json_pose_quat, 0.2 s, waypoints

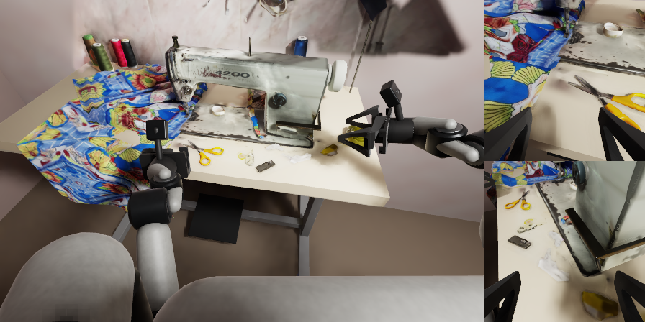R 529 -205 123, 48 81 -35, 86 -52 -2, 81. L 517 238 62, 94 5 -35, 6 -100 0, 58. Base. Camera 62 57 494, 70 0 -72, 0 -100 0
{"right": {"position": [0.529, -0.205, 0.123], "rotation": [0.288, -0.718, -0.399, -0.493], "gripper": 0.081}, "left": {"position": [0.517, 0.238, 0.062], "rotation": [0.015, -0.820, -0.023, -0.572], "gripper": 0.058}, "base": [0.000, 0.000, 0.000]}

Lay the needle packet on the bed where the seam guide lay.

{"right": {"position": [0.539, -0.213, 0.105], "rotation": [0.246, -0.754, -0.357, -0.493], "gripper": 0.080}, "left": {"rotation": [0.017, -0.821, -0.024, -0.571], "gripper": 0.059}, "base": [0.000, 0.000, 0.001]}
